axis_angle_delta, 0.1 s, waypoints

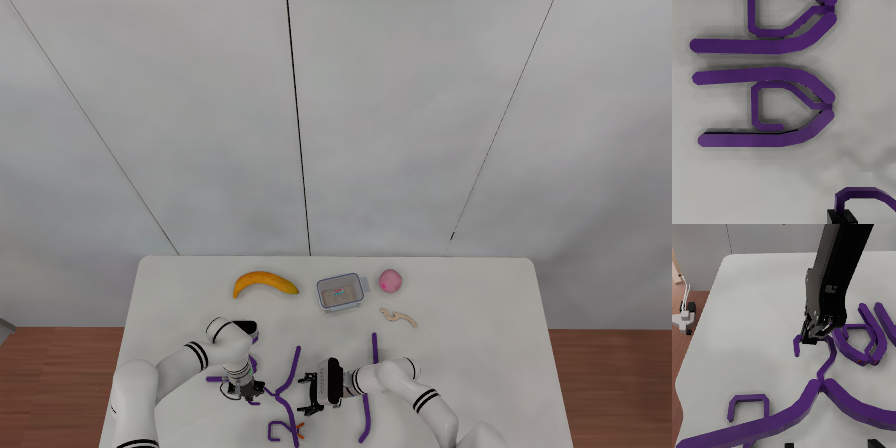R 313 43 58, 0 67 -74, 100 0 0, 64. L 310 179 63, -17 -1 -99, 0 -100 1, 5. Camera 67 -22 1351, 50 -1 -87, -1 -100 1

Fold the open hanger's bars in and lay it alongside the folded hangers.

right position: 0.1 4.1 -0.1; rotation: -0.98 0.21 0.08 0.2; gripper: 6.4
left position: 0.0 0.0 0.0; rotation: 0.88 0.41 -0.25 0.1; gripper: 0.0
